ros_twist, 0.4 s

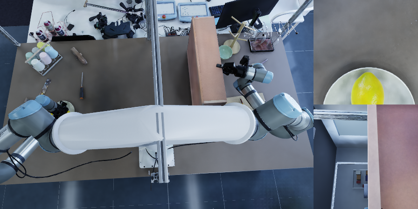R 440 -425 447, 34 94 -5, -1 -5 -100, 16. L 294 688 103, 0 0 -100, -86 51 0, 87. Camera -170 -5 1633, 31 -1 -95, -6 -100 0

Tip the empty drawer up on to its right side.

right_twist: {linear: {x: -0.001, y: -0.044, z: -0.012}, angular: {x: 0.10, y: 0.00, z: 0.00}}
right_gripper: {position: 0.000}
left_twist: {linear: {x: 0.000, y: 0.000, z: 0.000}, angular: {x: 0.00, y: 0.00, z: 0.00}}
left_gripper: {position: 0.086}
